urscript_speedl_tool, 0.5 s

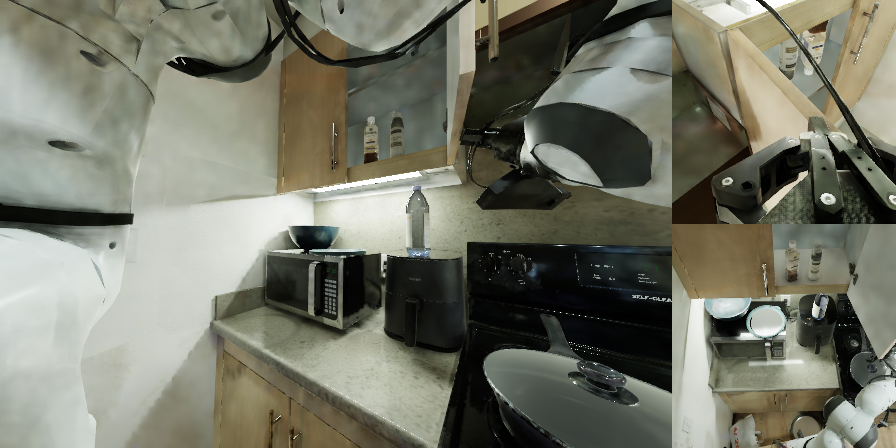R 274 -215 425, -12 -50 86, -99 2 -13, 0. Camera 359, 0 -6 100, 100 -1 0

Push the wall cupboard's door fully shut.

speedl(in_tool([-0.043, -0.046, -0.028, -0.16, 0.04, 0.13]), a=5)
rq_move(254)
